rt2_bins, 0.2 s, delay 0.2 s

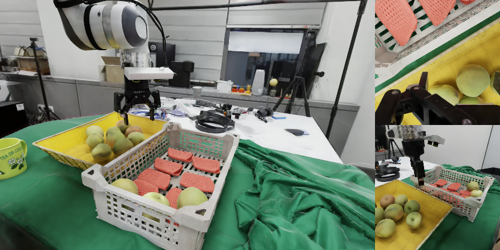R 556 78 149, -2 -7 -100, -88 47 -1, 86. Camera 93 -297 357, 86 38 -34, 42 -91 5

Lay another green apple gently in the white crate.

0 137 143 127 129 127 125 4
